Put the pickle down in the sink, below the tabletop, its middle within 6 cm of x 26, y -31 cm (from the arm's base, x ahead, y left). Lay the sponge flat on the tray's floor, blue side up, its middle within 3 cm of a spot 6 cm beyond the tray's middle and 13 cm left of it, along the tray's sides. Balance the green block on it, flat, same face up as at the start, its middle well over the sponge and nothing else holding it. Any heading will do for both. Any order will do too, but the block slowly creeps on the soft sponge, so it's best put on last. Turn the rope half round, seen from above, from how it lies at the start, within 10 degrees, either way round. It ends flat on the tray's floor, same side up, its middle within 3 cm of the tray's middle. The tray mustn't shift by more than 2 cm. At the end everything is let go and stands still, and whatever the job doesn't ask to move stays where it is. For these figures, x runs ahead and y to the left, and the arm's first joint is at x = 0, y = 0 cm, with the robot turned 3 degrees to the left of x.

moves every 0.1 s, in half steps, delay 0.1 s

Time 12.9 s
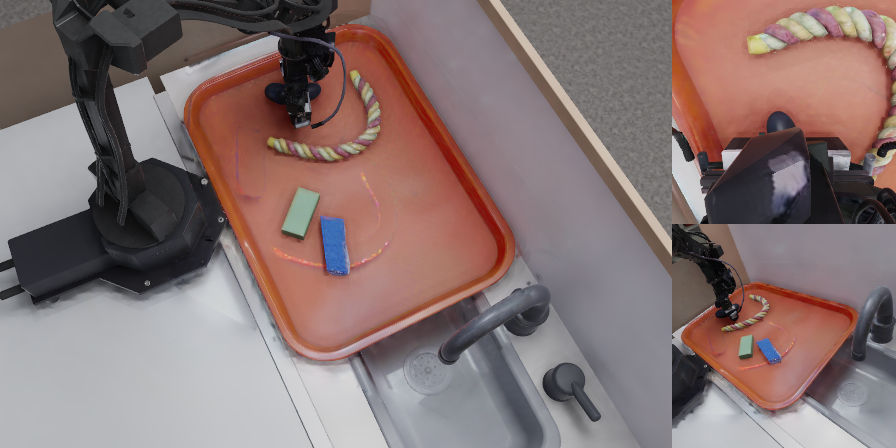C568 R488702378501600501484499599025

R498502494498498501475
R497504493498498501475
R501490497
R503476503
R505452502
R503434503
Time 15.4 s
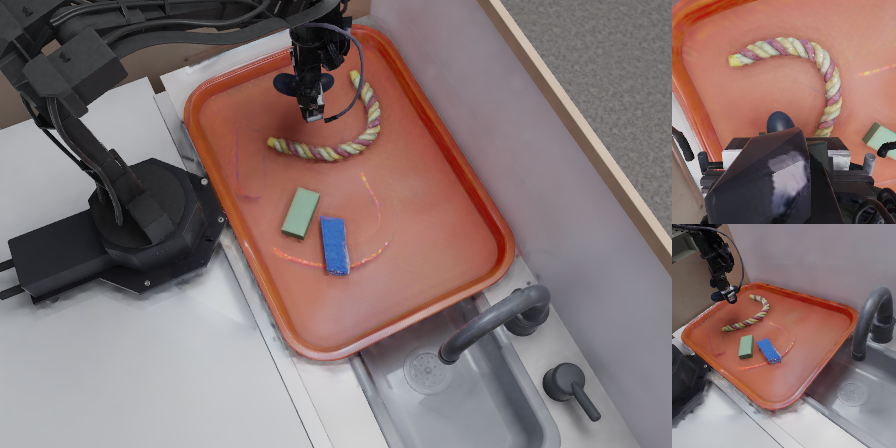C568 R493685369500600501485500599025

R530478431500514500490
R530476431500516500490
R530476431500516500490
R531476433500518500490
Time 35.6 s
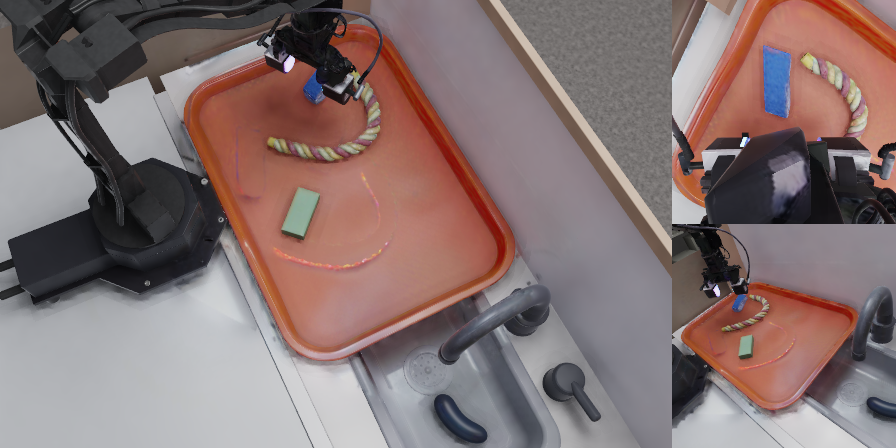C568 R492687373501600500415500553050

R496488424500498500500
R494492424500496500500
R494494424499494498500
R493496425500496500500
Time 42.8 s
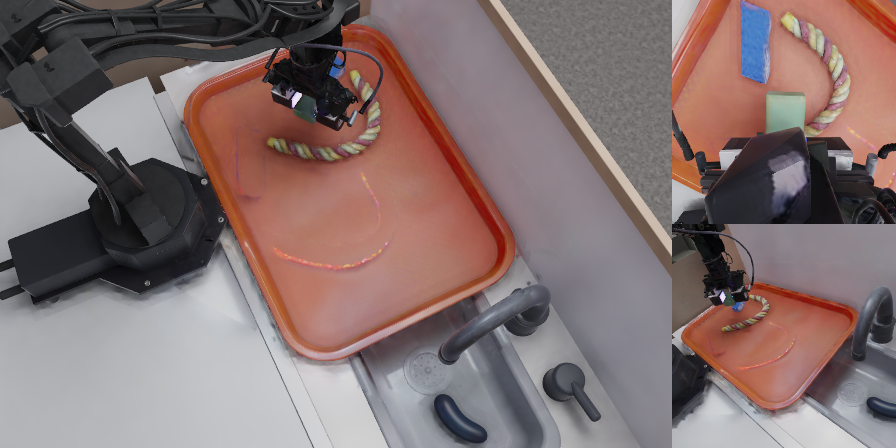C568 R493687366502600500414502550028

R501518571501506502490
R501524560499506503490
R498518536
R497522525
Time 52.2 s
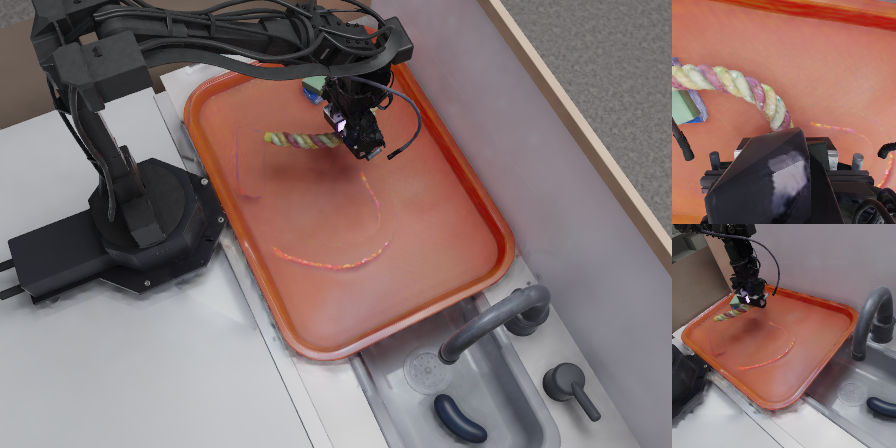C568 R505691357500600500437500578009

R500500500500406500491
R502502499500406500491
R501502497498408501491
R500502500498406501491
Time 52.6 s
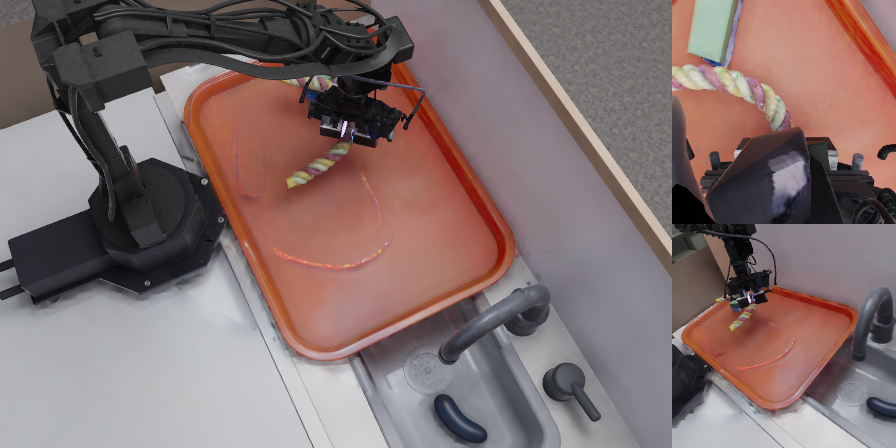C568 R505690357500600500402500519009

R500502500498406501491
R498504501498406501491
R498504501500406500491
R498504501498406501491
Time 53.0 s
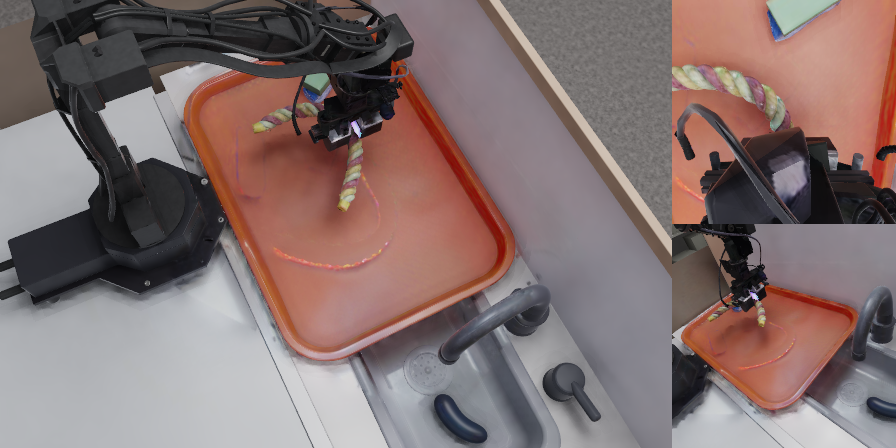C568 R505690357499600500413500450009

R500502500500406500491
R498502501500406500491
R500502500499418498491
R500502500499430498491
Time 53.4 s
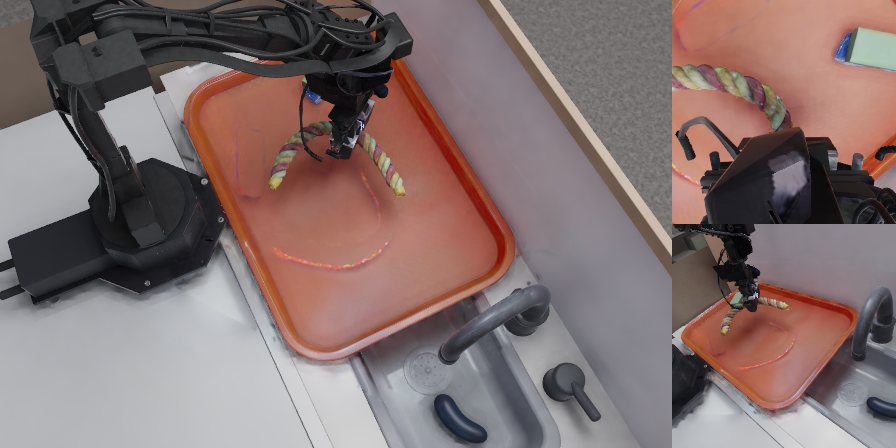C568 R505690357499600500465499406009

R487502501500446500491
R477502501499460498491
R470508502499464498491
R468514502500462500491
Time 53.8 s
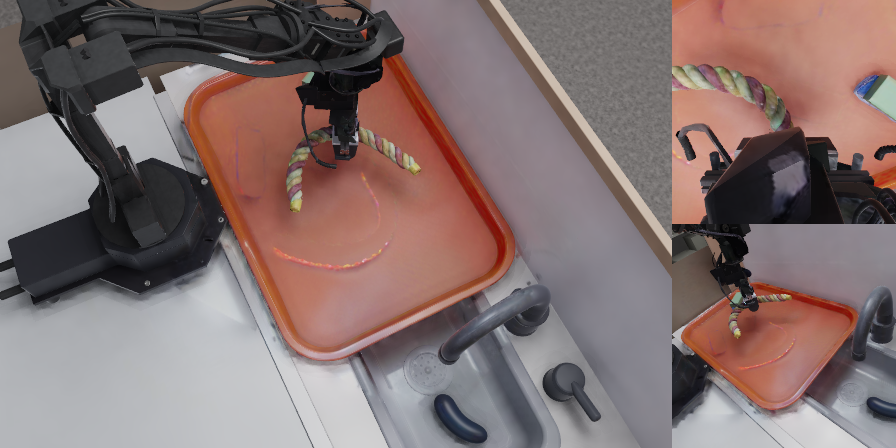C568 R502690357499600500501500400009

R472522501500462500491
R477528501499462498491
R483530501500464500491
R489530500500466500491
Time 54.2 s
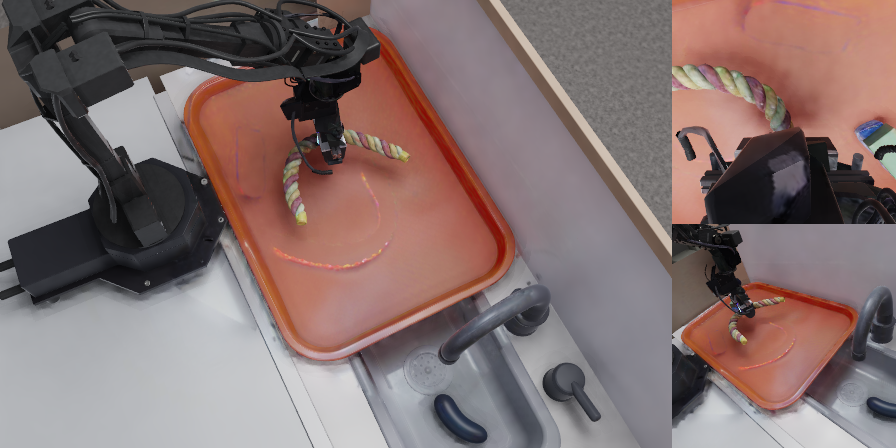C568 R498694357499600500527500404009

R496530500498482501491
R496528500
R496526500
R495522498
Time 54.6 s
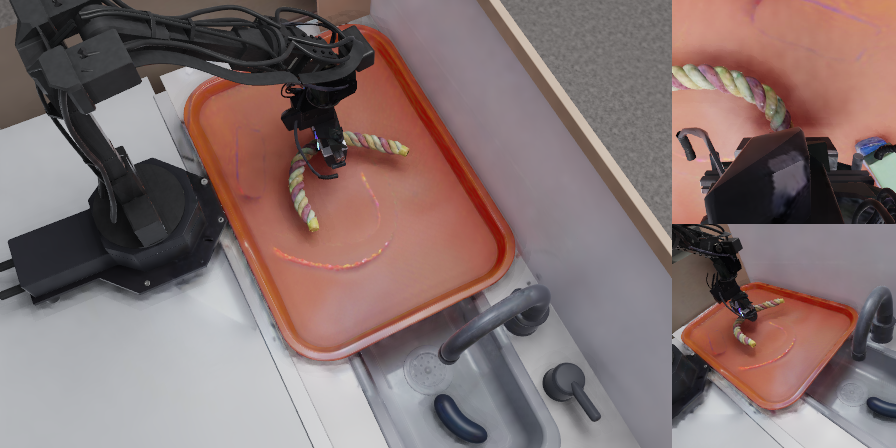C568 R497697358501600501537500407009

R497522499
R497522499
R497522499
R495522498
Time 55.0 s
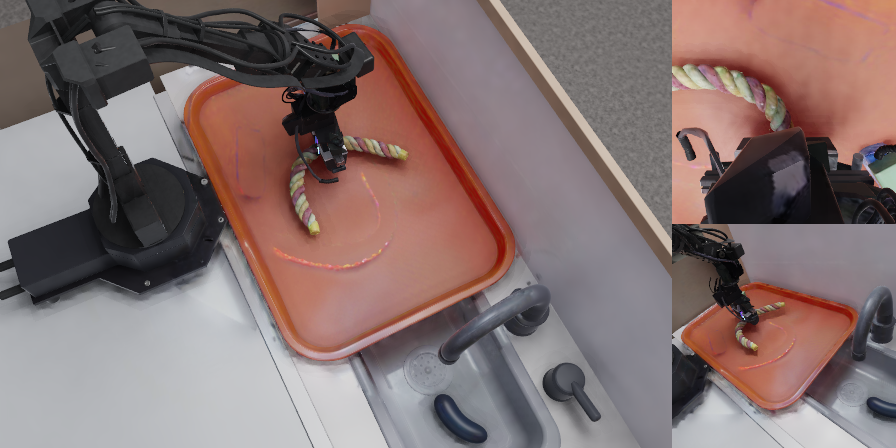C568 R498700358501600501537500407009

R495516498498498501527
R495512498499498503527
R497510499499498503519
R496508500
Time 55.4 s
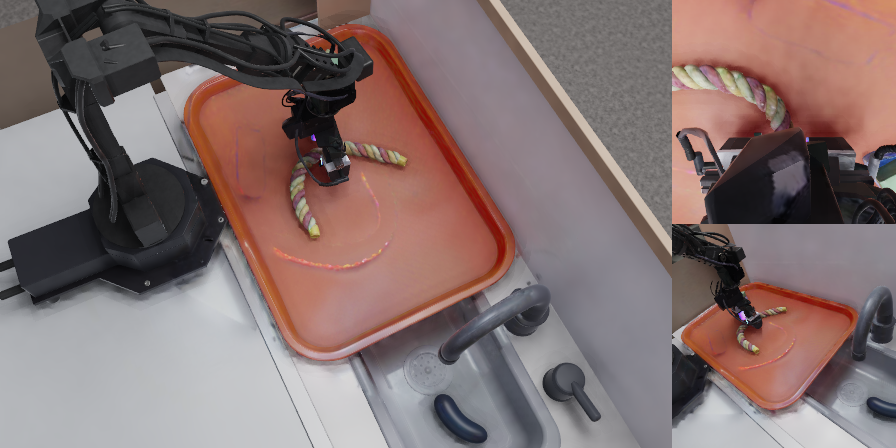C568 R497702358501600500538500407033

R497508499
R497508499
R497506499
hold
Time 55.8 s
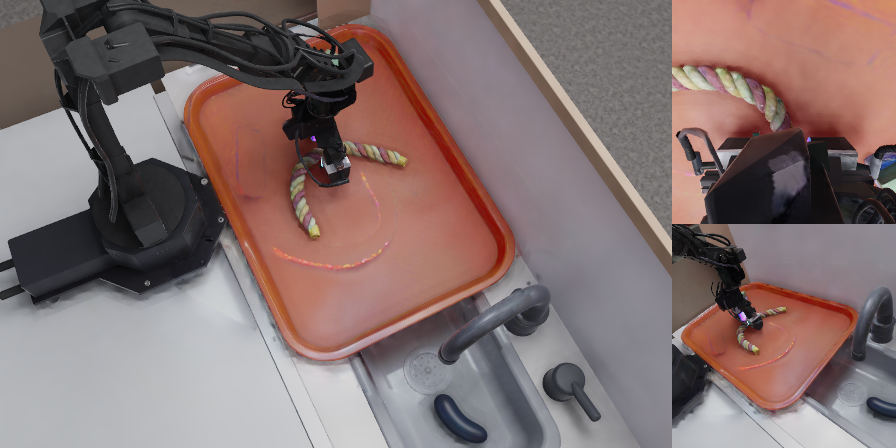C568 R497702358500600500538500407034

hold
R502482504
R507462506
R507424506
R508392508
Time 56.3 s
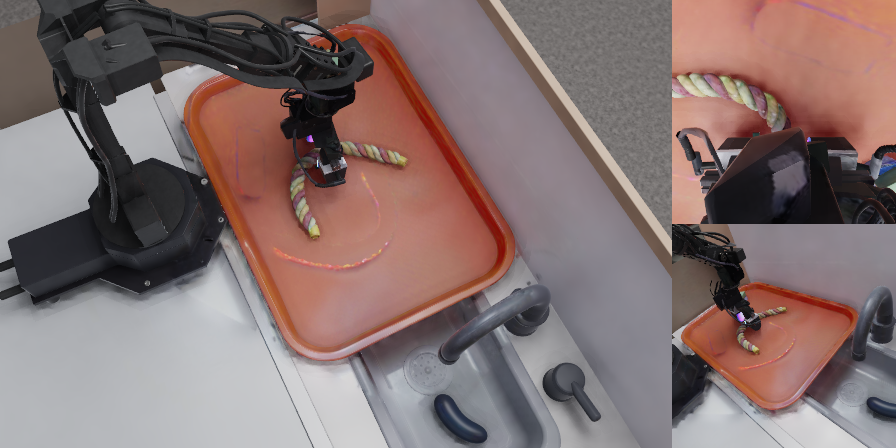C568 R496700357496600498538499407034

R509378507503498492500
R507376506506498493500
R504396505504500494500
R504418505505500496500
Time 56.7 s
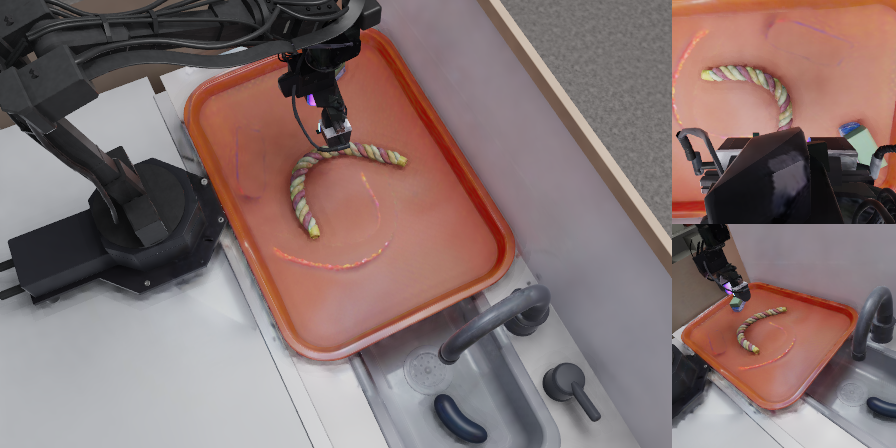C568 R497678357498600497538498407034

R502454504
R502480504
R498492501
R499494503
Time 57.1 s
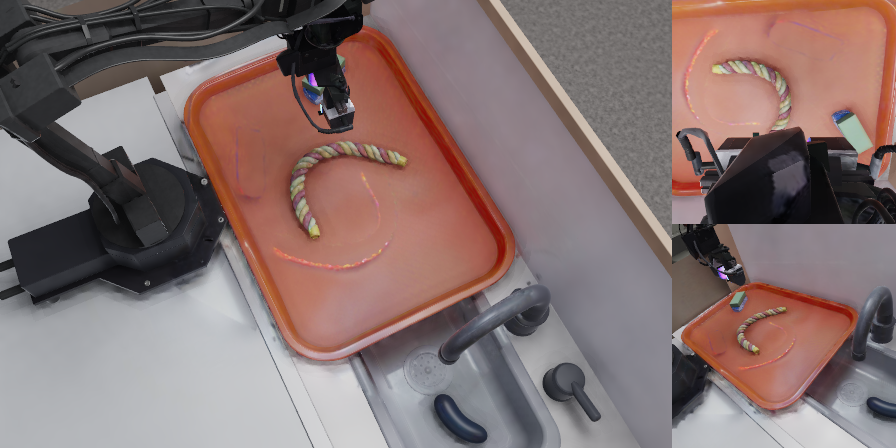C568 R498671358499600498538499407034

R499494503
R499492503
R498494501
hold
hold
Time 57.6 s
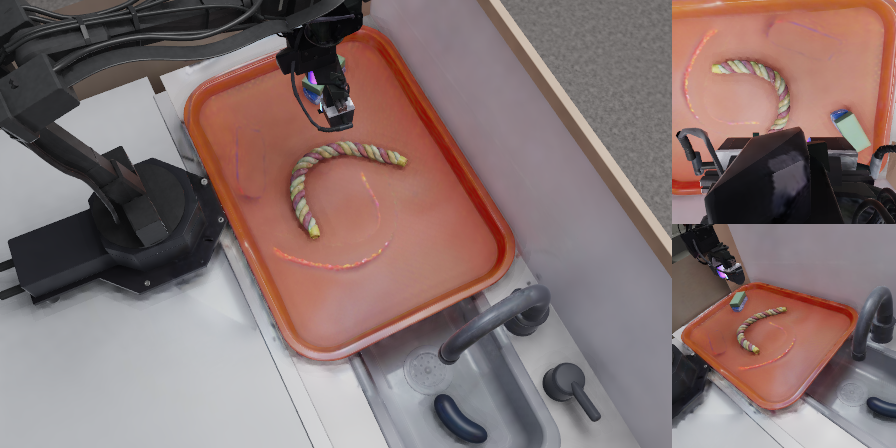C568 R498670358499600499538499407034

hold
hold
hold
hold
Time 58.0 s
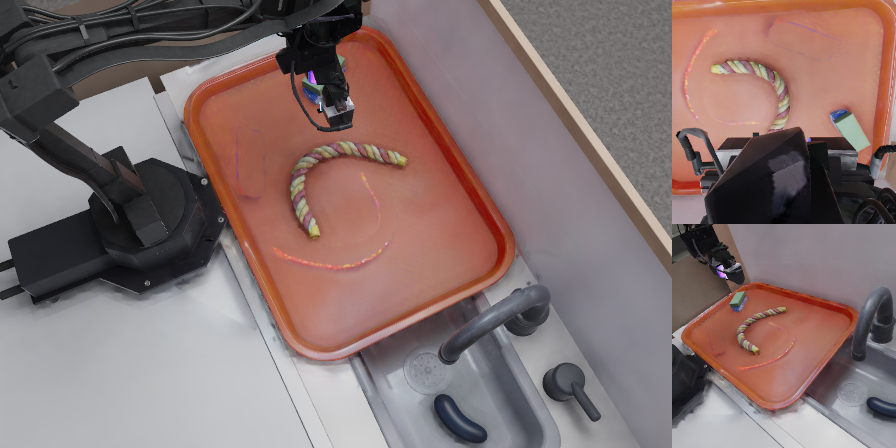C568 R498670358499600499538499407034

hold
hold
hold
hold
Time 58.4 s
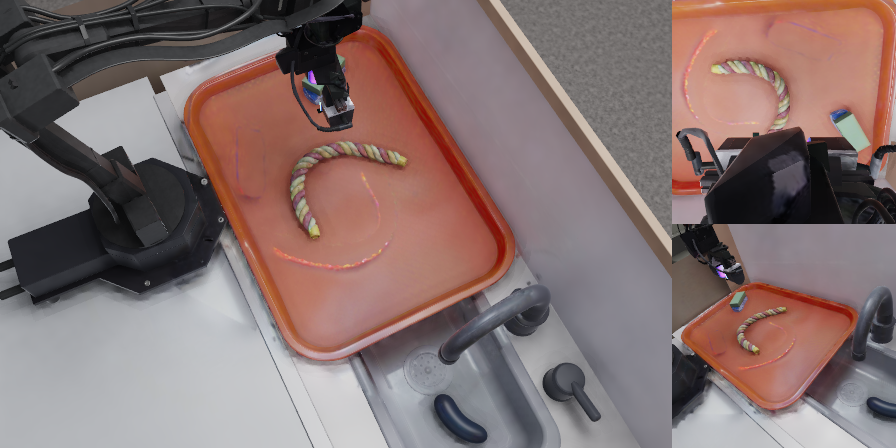C568 R498670358499600499538499407034

hold
hold
hold
hold
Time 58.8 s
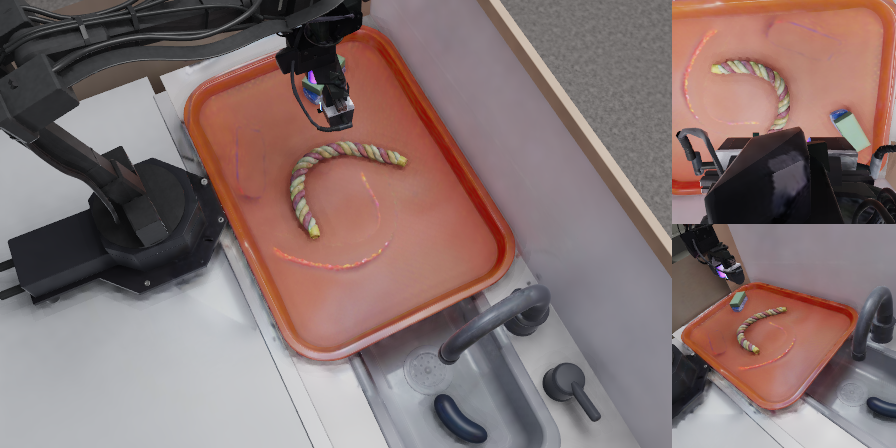C568 R498670358499600499538499407034

done
